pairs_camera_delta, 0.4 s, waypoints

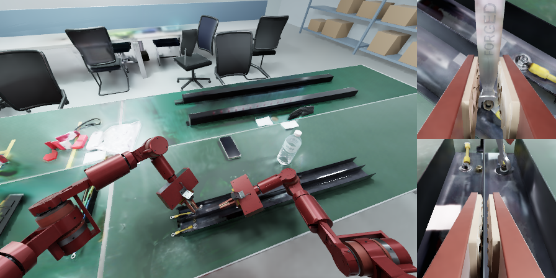R 58 268 679, -88 46 10, -28 -68 67, 2. L -58 267 660, 52 82 22, -63 55 -56, 9. Base. Camera 716, 1 -70 -71

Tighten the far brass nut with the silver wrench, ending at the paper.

R: position x=+0 y=+0 z=+0 rotation rx=-0.1 ry=+0.0 rz=+0.0 grip=-2 | L: position x=+1 y=-40 z=-42 rotation rx=+0.9 ry=+0.4 rz=+0.6 grip=-9 | base forward=+0 left=+0 turn_left=+0.0
